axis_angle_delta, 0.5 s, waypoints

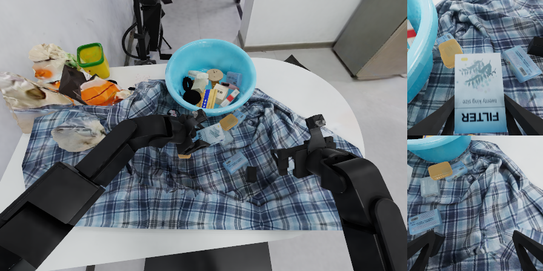R 433 -214 125, 68 19 -71, 27 -96 0, 99. L 499 20 70, 23 -74 -63, -96 -26 -5, 55. Base. Camera 219 24 568, 50 0 -87, 0 -100 0

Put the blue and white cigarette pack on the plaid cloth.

right position: 0.0 0.0 0.0
left position: 0.3 0.7 -0.1; rotation: 0.46 0.12 0.88 2.6; gripper: 5.1
base: 0.0 0.0 0.0
